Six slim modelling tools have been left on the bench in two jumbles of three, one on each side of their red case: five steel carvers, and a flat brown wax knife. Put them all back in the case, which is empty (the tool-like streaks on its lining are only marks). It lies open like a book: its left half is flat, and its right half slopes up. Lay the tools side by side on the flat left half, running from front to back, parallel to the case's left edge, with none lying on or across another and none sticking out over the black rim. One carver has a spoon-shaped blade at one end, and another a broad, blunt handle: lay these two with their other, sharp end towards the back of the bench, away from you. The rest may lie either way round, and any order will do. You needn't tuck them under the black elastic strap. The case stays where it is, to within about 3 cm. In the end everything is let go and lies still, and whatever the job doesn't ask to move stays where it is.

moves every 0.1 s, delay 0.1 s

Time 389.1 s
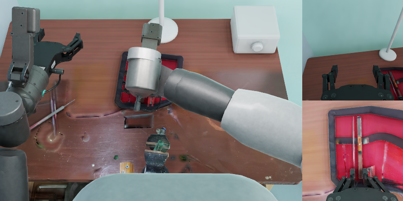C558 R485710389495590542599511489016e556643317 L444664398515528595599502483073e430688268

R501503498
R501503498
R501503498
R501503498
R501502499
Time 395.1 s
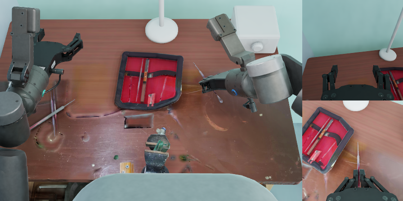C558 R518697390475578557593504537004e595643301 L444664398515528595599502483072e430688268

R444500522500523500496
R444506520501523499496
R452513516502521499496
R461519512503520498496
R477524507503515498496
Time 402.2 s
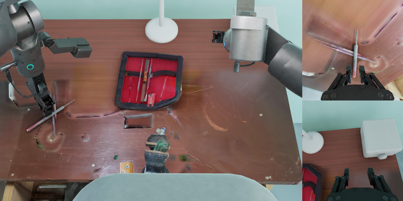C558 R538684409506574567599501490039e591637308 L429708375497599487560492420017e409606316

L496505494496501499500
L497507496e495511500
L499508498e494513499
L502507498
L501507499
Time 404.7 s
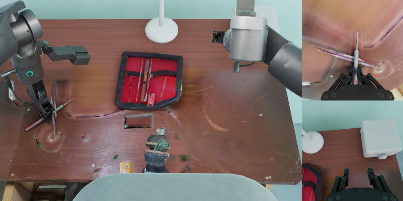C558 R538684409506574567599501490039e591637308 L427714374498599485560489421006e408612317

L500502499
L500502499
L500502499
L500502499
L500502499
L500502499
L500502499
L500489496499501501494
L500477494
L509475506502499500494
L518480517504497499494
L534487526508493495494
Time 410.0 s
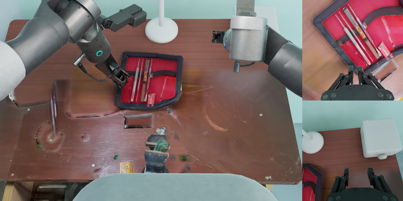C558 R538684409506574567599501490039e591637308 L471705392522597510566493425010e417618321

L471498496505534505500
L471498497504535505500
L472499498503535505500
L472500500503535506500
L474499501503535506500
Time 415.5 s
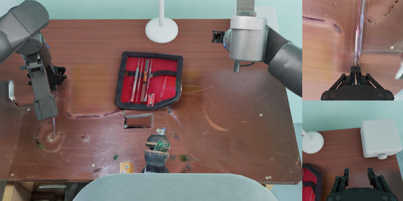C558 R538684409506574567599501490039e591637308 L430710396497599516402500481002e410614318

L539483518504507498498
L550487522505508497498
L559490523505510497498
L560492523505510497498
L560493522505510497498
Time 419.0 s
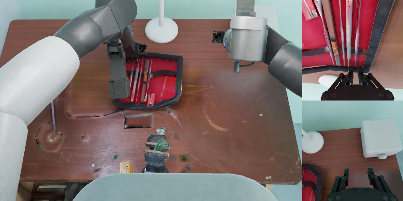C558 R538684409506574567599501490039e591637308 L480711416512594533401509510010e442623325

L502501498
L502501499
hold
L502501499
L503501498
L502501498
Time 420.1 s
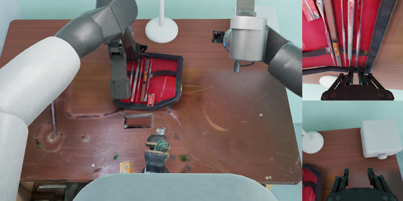C558 R538684409506574567599501490039e591637308 L480711416512594533401509510009e441623325

L500488499
L491484494499504498506
L483485488497508496506
L465490479493510498500
L456494471489511500500
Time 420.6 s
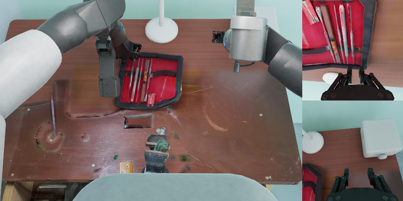C558 R538684409506574567599501490039e591637308 L474706410519595526403514520015e432617324

L448496467488506503500
L446496467489502506500
L448496467490496508500
L448497469490490509500
L452499471492485509500
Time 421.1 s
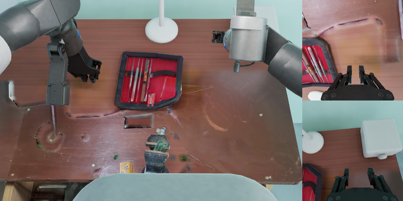C558 R538684409506574567599501490039e591637308 L449705392510599505402509516015e417610320

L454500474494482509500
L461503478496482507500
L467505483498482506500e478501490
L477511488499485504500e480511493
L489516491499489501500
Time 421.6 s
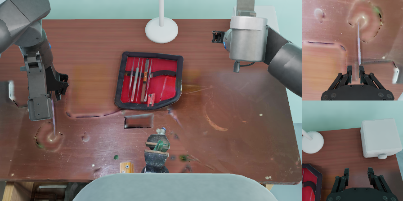C558 R538684409506574567599501490039e591637308 L431707382497600500401497484015e409606316

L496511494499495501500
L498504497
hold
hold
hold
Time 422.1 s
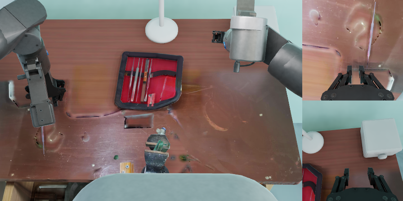C558 R538684409506574567599501490039e591637308 L430710381497600499402497480015e407608316

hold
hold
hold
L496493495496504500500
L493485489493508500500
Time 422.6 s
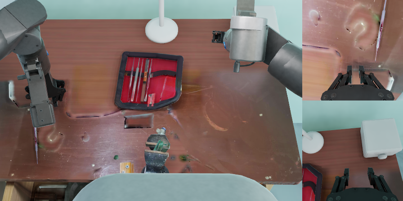C558 R538684409506574567599501490039e591637308 L430710380497600498402496481015e407608316

L487483480489506500500
L484486470486503501500e496499497
L482498471487497502500e496504499
L488507474488493500500
L490513479490493501500
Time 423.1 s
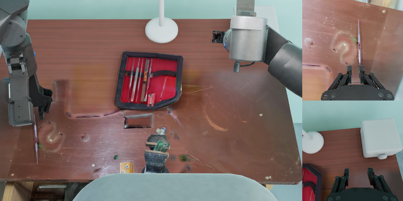C558 R538684409506574567599501490039e591637308 L424705367497597477401494485015e406607315

L493515486493495501500
L497509493496498501500
L498503498
hold
hold
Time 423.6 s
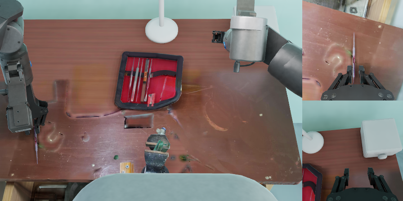C558 R538684409506574567599501490039e591637308 L422709362498595468402491480015e407610316

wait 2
L501506500500500499500
L501511500
L501512499
L501511500
L501508500
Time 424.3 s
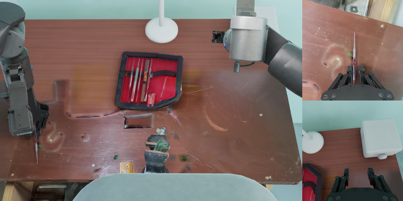C558 R538684409506574567599501490039e591637308 L422713362498595468402492480015e407612317

L501506500e496507499
L501504500501500499485e496506498
L500504499500499499485
L499502498499500500493
L499501499
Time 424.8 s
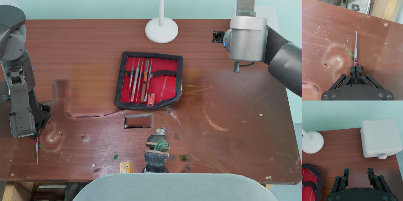C558 R538684409506574567599501490039e591637308 L422714362499595468402493480003e407614316

L499501499
L499501499
L499501499
L499501499
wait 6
L499492499
L499483499
L507480506503492500497
L514483511505484500497
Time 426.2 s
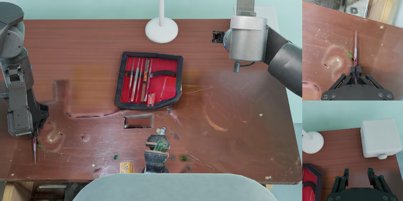C558 R538684409506574567599501490039e591637308 L423710362500595469403492476003e407612316

L521489514504475500497
L525493517504468500497
L527495520504465500497
L528496520504465500498
L529496519503465500498
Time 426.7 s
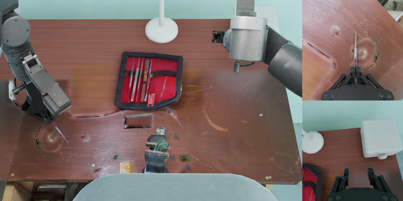C558 R538684409506574567599501490039e591637308 L435708370514597479432495427003e406609316

L529496518502465499498e496504499
L528496518502465498498e495506498
L529498517502465497498
L528498517501465498498
L527497517501465499498
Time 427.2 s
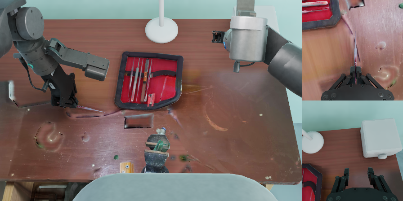C558 R538684409506574567599501490039e591637308 L447707379524597494485497401003e406610315

L527497517501465499498
L528497515501466498498
L527498515501466498498
L526498515501466498498e500523502
L525498513500468497498e501528502
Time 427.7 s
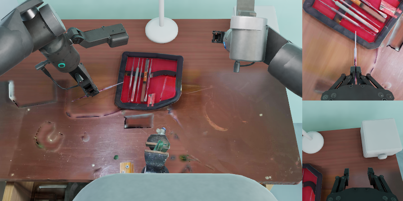C558 R538684409506574567599501490039e591637308 L460707389522596514554500416003e407615316

L525498511500470496498
L520498511500473497497
L521498509500476497497
L518499510500476497497e512513504
L518499509500476497497e514504506
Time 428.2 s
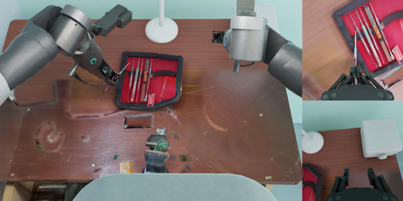C558 R538684409506574567599501490039e591637308 L469707394519595523586496448003e409627317

L513499512501476499497
L514500512501477498497
L513504509500481497497
L510506507500485498497
L505503504500492499497
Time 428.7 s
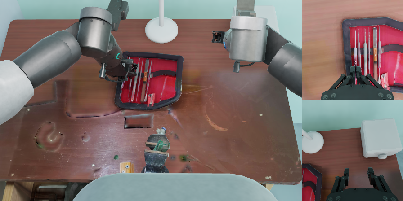C558 R538684409506574567599501490039e591637308 L475708399512595529599492486003e416630320

L503500501e503508499
L500498501e500506499
hold
L500498501
L500497501
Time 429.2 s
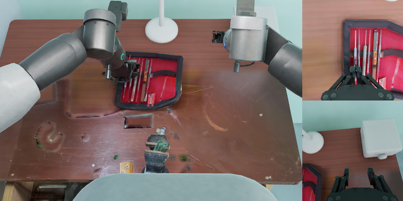C558 R538684409506574567599501490039e591637308 L476709400511595530599492490003e418633320

L500497501
L500497501
L500497501
L500498501
L500498501
L500498501
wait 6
L500503500
L501506500
L501507500
L501507499e502512498
L501505499500500500514e502513497
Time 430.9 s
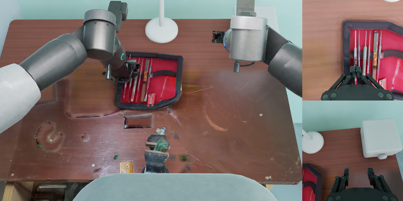C558 R538684409506574567599501490039e591637308 L476710400511595530599492490003e418633320

L503505498499499499507
L502503499
L501502499
L501502499
L501502499
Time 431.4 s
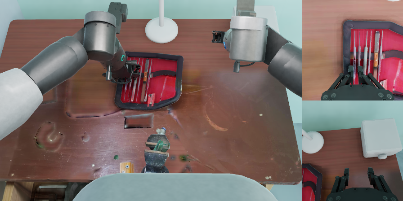C558 R538684409506574567599501490039e591637308 L476711400511595530599492491010e418636319

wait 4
L501494500
L501488500
L501477501503500500500
L499471501505500499500
L499465501507500499530e485501494
L499463501508499499530e485502494
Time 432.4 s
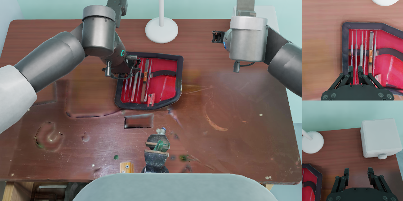C558 R538684409506574567599501490039e591637308 L476700400510593535599493491019e415634318

L502470500507500498521
L500476500506500499505
L499486501504500500500
L500494500
hold
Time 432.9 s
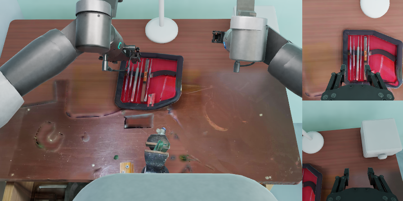C558 R538684409506574567599501490039e591637308 L477691400512590543599492490039e411634317

hold
L498499501
L498499501
hold
hold
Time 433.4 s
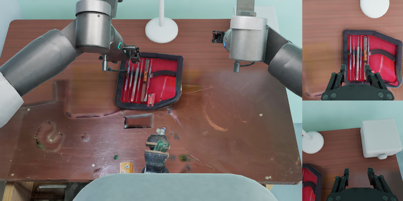C558 R538684409506574567599501490039e591637308 L477691400512590543599492490039e411634317

hold
hold
hold
hold
hold
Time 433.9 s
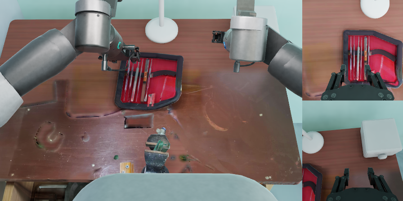C558 R538684409506574567599501490039e591637308 L476691400512589543599492490039e410634317

hold
hold
hold
hold
hold
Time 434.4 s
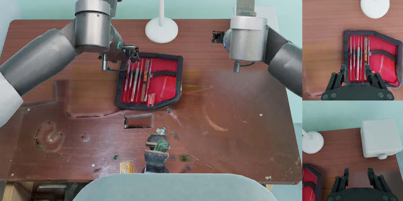C558 R538684409506574567599501490039e591637308 L476691400512589543599492490039e410634317

done
